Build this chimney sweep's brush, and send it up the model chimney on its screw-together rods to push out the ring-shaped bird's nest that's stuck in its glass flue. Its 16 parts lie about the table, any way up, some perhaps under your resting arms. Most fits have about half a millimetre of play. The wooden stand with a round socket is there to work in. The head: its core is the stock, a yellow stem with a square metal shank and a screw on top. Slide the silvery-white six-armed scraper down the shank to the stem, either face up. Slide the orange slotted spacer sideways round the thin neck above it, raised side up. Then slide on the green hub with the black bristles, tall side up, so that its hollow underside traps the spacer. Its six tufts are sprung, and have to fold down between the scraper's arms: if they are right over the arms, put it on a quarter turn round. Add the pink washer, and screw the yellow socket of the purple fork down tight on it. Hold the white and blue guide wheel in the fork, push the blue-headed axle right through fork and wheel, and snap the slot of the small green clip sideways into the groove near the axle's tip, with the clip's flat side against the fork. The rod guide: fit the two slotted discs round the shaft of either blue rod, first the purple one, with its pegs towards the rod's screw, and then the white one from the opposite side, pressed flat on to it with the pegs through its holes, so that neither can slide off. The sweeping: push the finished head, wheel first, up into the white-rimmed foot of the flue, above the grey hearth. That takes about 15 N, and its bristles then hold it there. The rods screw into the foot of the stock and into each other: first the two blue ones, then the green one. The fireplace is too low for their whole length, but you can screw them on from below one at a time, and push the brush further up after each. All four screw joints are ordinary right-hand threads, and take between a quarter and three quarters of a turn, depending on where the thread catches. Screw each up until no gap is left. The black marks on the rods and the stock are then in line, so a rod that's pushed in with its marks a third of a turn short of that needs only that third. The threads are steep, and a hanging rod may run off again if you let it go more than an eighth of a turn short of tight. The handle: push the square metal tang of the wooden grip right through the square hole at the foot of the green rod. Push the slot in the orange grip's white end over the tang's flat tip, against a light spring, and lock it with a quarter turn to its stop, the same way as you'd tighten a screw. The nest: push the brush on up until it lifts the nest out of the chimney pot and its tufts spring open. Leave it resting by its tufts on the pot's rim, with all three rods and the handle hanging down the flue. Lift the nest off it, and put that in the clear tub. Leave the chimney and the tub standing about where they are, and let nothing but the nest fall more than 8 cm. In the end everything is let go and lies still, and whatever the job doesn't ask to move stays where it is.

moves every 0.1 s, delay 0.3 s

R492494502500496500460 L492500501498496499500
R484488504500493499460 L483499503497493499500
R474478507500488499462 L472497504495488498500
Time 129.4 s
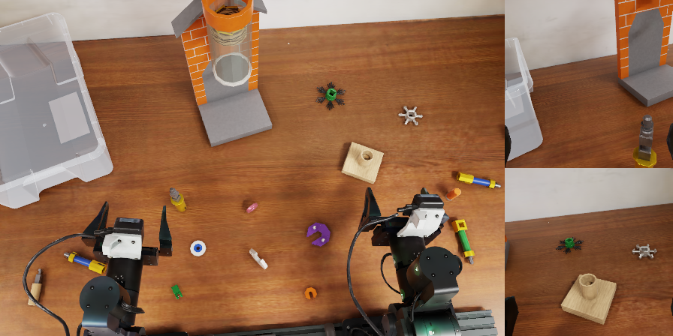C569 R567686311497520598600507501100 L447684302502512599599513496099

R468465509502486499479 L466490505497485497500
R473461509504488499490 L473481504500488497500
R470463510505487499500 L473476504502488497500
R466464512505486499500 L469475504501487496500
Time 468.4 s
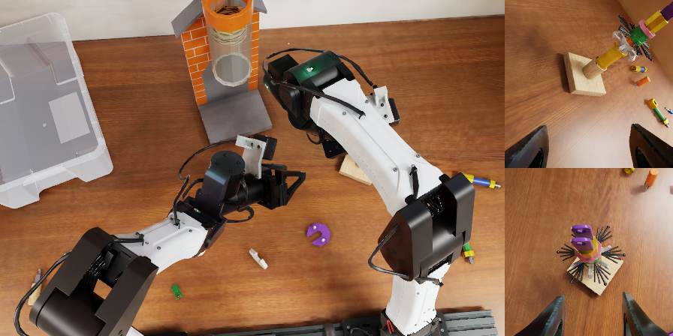C569 R547673333557579523524510403036 L520698323579542544560436453052

R520491491489482504500 L474501505505500522500
R533504496483480499500 L472499502504502522500
R540508498480479498500 L472499499504503522500
R540506495481477499500 L471497496503505522500
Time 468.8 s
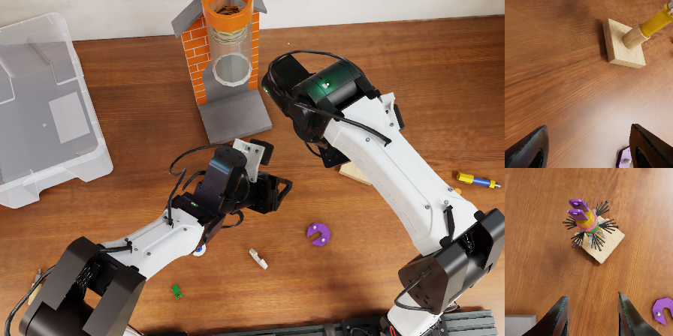C569 R545667328544585528530515406030 L513705321568561541574447458052

R539503494482476500500 L469496494502506522500
R537502492483474502500 L468493492502507522500
R537503491483474503500 L468491490501509521500
R523499493489479503500 L479489499504507514500
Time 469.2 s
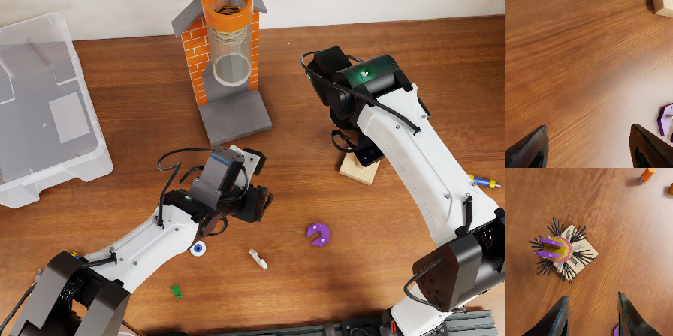C569 R558673327543589513543492410030 L503710315551580532584464459052

R522498492490479504500 L479487498503508513500
R524500491491478505500 L474488491500508515500
R522498492493482504500 L479488494501507512500
R522498490493481505500 L479486495502508512500
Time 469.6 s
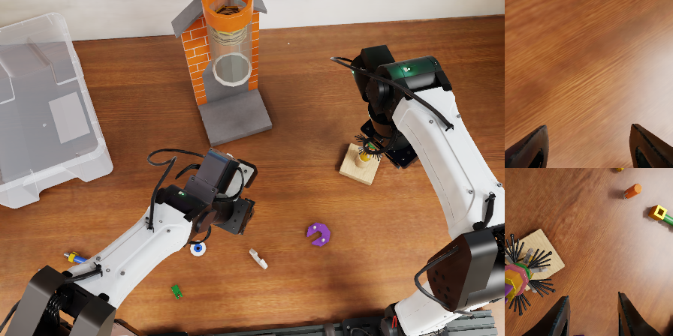C569 R570678325539592503558477422030 L493711308535591523586478454052

R523500489492479506500 L475486489499509514500
R521499490494482505500 L478486491499508512500
R521499488494480506500 L478485492500509511500
R522501487494478508500 L474485488498510512500
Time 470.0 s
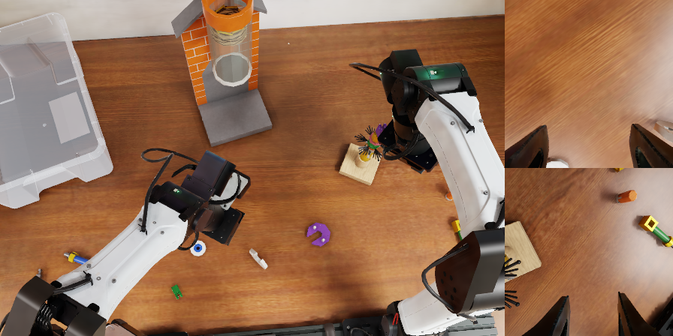C569 R578681322535594496570472434030 L485710301522597513585487449052

R519499488496481507500 L479486491499509510500
R519500487496479508500 L483496495500509508500
R521502484495476509500 L484506495499508508500
R525505479495474511500 L486515495499506507500
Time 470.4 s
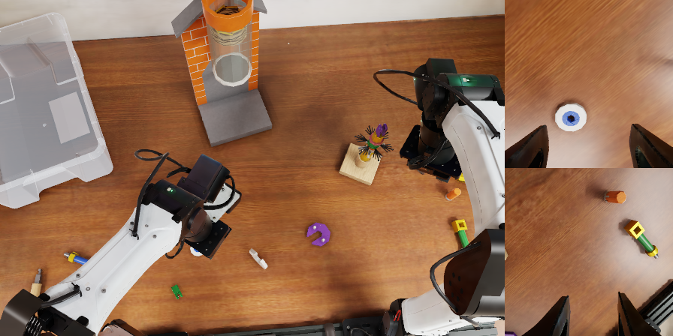C569 R587685318529595490580470448030 L477708293509600503582494443052

R525506477496471512500 L488523494498504506500
R522506477497469513500 L491520495498503504500
R520506477499468513500 L493514496498502504500
R517506476501468513500 L494509496498501503500
